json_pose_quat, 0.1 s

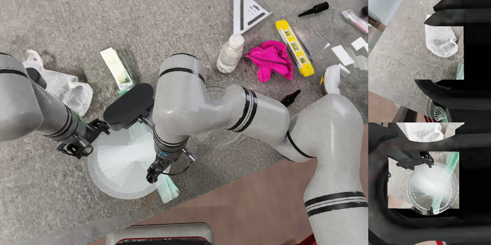R 251 -10 109, -11 5 -99, 70 -70 -11, 62. L 315 153 108, 10 -7 -99, 72 -68 12, 62. Camera 149 1 705, 33 -10 -94, -4 -100 9
{"right": {"position": [0.251, -0.010, 0.109], "rotation": [0.044, -0.922, -0.382, 0.043], "gripper": 0.062}, "left": {"position": [0.315, 0.153, 0.108], "rotation": [0.051, 0.916, 0.397, 0.033], "gripper": 0.062}}

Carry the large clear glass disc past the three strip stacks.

{"right": {"position": [0.234, 0.053, 0.112], "rotation": [0.066, -0.918, -0.391, 0.030]}, "left": {"position": [0.302, 0.188, 0.111], "rotation": [0.068, 0.916, 0.393, 0.031]}}
